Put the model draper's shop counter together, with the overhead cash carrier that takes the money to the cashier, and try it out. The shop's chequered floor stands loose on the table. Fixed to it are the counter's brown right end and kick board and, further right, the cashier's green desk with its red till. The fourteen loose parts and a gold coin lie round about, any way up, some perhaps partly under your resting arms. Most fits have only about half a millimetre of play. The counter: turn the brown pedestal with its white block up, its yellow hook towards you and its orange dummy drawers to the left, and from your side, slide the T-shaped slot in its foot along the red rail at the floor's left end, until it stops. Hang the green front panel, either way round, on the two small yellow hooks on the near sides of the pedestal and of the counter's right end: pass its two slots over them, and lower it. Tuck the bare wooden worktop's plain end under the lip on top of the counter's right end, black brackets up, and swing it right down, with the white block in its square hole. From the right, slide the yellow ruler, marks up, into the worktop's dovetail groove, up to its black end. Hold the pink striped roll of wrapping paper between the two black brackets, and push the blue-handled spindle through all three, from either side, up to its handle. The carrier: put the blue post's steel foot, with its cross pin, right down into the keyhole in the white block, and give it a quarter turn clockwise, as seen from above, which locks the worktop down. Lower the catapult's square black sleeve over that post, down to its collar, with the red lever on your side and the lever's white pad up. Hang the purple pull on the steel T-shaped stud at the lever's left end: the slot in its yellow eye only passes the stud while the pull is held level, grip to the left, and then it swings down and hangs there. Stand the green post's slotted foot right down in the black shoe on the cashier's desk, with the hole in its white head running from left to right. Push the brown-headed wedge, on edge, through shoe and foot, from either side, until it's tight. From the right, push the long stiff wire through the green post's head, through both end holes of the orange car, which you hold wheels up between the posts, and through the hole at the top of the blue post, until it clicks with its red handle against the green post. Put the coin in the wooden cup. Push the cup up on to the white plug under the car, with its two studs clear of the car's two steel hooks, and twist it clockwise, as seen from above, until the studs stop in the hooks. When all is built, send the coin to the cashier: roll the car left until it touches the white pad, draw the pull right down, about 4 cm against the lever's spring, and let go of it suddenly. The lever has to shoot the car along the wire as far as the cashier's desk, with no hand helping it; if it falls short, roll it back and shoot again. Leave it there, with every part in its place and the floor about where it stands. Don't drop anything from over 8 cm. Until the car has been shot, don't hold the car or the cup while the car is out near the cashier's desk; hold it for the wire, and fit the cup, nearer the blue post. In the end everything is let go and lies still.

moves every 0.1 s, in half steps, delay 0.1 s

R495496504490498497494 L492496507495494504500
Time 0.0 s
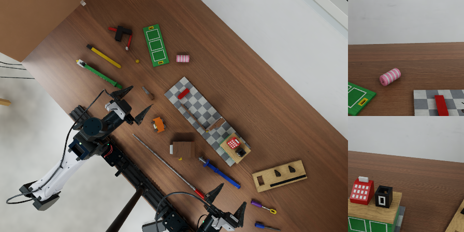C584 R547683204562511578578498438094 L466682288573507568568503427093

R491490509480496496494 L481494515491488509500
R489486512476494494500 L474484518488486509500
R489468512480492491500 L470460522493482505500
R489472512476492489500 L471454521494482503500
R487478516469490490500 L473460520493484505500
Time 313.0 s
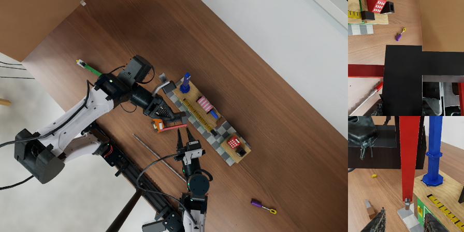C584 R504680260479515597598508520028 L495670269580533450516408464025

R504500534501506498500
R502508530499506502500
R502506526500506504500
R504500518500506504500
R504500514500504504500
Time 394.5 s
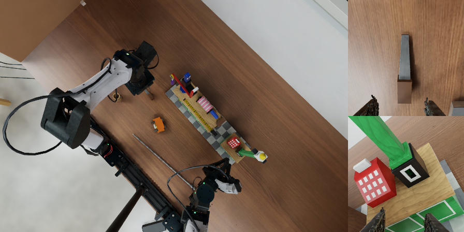C584 R548704228566536566541556428029 L463712303506599491577500563034

L500496500
hold
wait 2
L504524502
L506542501
L504548497
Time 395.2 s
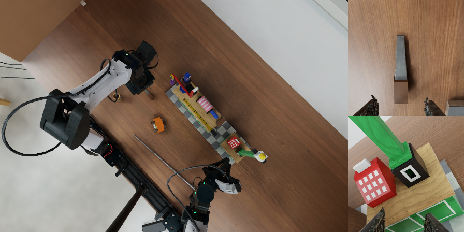C584 R548704228566536566541556428029 L464712304508599494578498563034

L499552490494498503500
L499552490494498503500
L499550490493498505500
L497544489493500505500
L497538489493500505500
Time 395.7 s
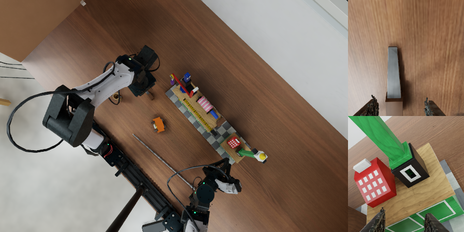C584 R548704228566536566541556428029 L465719304509599495577496563034

L496534491494500503500
L496534491494500503500
L495536488493500505500
L495536488493500505500
L497530489493500505500
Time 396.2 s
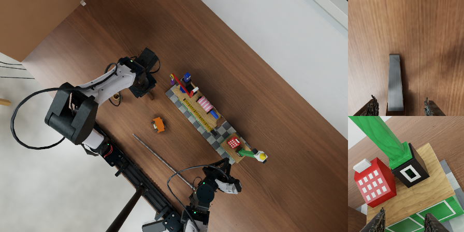C584 R548704228566536566541556428029 L465723303509599494577497563034

L496524491493500505500
L495522493495500504500
L497520494495500504500
L495520493495500504500
L497518494495500504500
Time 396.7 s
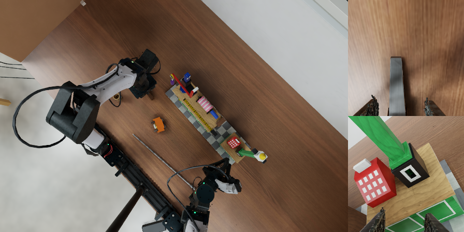C584 R548704228566536566541556428029 L465724302508599494577498563034

L496514495
L497510496
L498504499
hold
hold
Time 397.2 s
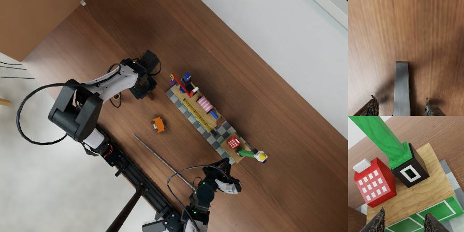C584 R548704228566536566541556428029 L465726301507599492577500563034

hold
L500500500500500500466
L500500500500500500466
L500500500500500500488
L500500500500500500489
L500500500500500500489
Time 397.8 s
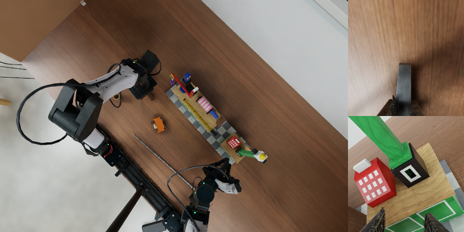C584 R548704228566536566541556428029 L465726301507599492577500563011

L500500500500500500489
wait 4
R462476532505476496507 L507456508505504496490
R425454567507454490507 L512412516508508493490
R384456567505432491500 L529376518519512481490
R355470554500420491500 L549354527534518466490
R343476534500414491500 L562360495539528453490
R336478521501414489500 L568372466541538445490
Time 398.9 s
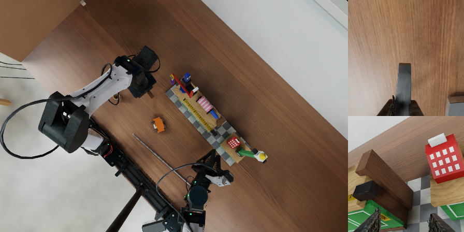C584 R530697239540530586567555450035 L468708302516599501581486557011

R336462521508416489500 L575386445542548439490
R339442525515420490500 L578400435541554440490
R386474527507442495500 L582416428539560441490
R429502530498464499500 L582428424537562445490
R464516521496480500500 L579444413534566446490
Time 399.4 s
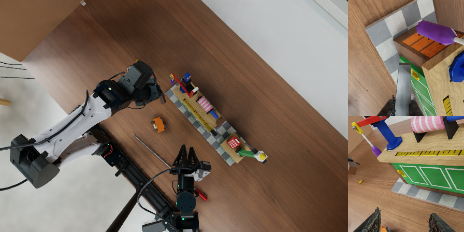C584 R507691244503525597583554483035 L485690291558580517578440519011

R474512511497488501500 L577454408533568447490
R479496505502490501500 L574484397527572453490
R482494504502492501500 L571510390524574460490
R484494505502492501500 L550536400513560475490
R485494503502494501500 L533552413502546488490
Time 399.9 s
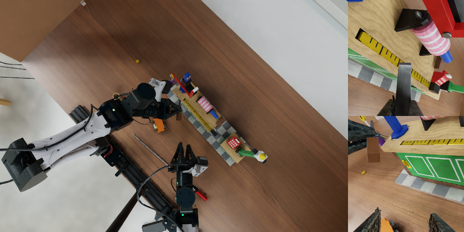C584 R506693245500527596583553485035 L501688276583556503555419479011

R489496503 L515534447498528495490
R492498502 L506510472499516497490
R496498503 L504490488503510495490
L504486493504508493490
L503486495504508493490
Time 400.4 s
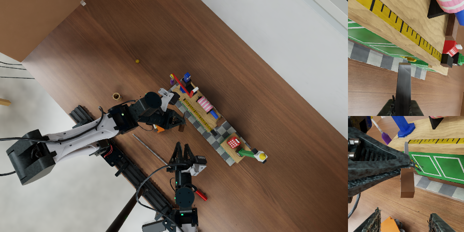C584 R504692245498526596583554487035 L503695268583555491551418473011

L503488495503506495490
L502490496505506496490
L501490498
L502492501
L502492501
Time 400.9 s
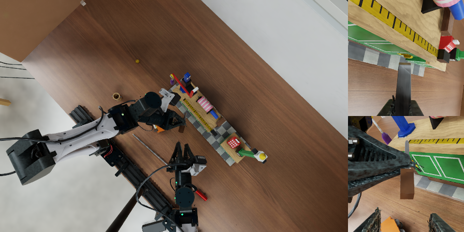C584 R504692246498526596583554487035 L504694267584554488549418470011

L501492503
L501494503
L501494503
L501496503
L501496503
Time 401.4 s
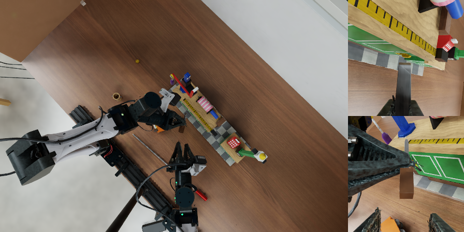C584 R504692246498526596583554487035 L504694267584553488548418469011

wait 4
R504506522504504500500
R508510541508508498500
R510520537502508496500
R512524529496506498500
R513516527
R513514527498502499500
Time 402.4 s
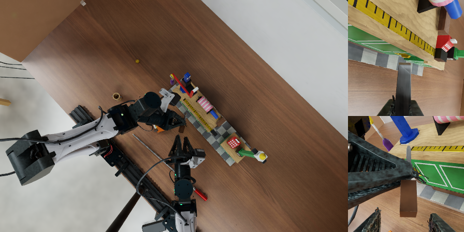C584 R503694253498522597583554489035 L504694267584553489548418469011

R514514521
R511510513
R509508512
R509506514
R508508515496502500500
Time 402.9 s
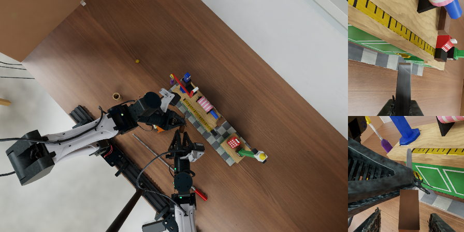C584 R503695257498523597583554489035 L504694267584553489548418469011

R506508514
R506510510
R508514502
R510514499
R513512498
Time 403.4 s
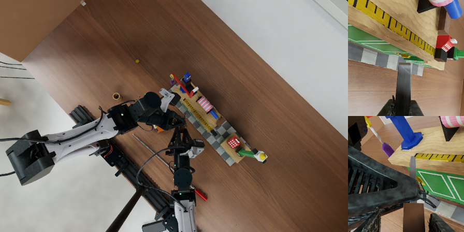C584 R503695260498522597583554489035 L504694267584553489548418469011

R512512499
R510512499
R508508498
R505506498
R505504498
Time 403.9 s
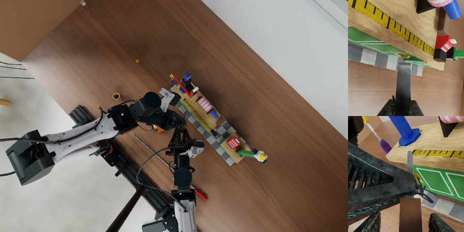C584 R503696260498524597583554488035 L504694267584553489548418469011

R505504498
R504502500
hold
hold
R501502498500498500464
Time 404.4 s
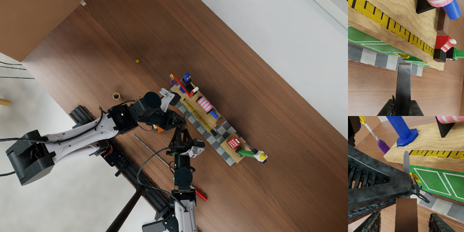C584 R503696260499524597583554488035 L504694267584553489548418469011

R501502498500498500464
R498502499500498500487
R498502499500498500487
R498502499500500500487
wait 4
R500500500 L500500500500500500516
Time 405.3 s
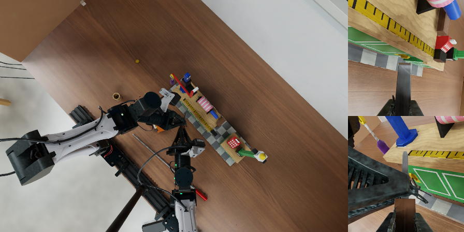C584 R504696260498524597583554488014 L504694267584553489548418469011

L500500500500500500516
L500500500500500500513
hold
L482468508503500495500
L464436519507500492500
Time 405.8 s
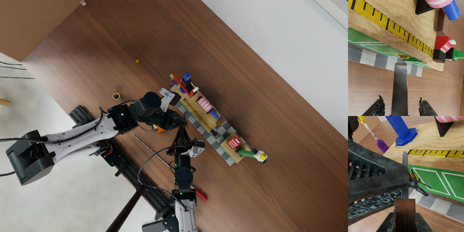C584 R504696260499524597583554488013 L504693267584553489548418470026

L448428520509502491500
L442438514511506492500
L432464525524500502500
R500496500 L428474545537492507500
R534474487497518494490 L425472571559484516500
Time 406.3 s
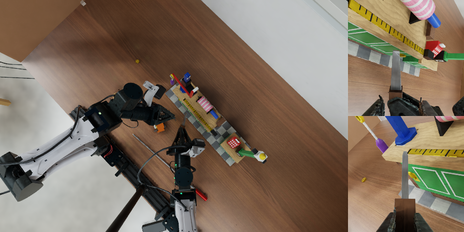C584 R504697260499525597583554488013 L491682273585553497549420467026

R570454472491536484490 L419474591574476526500
R601446432486552475490 L413476598580474536500
R619454398482560465490 L407480600579472543500
R621478377479562464490 L400482594575472550500
R618496370478562461490 L391482584572470557500
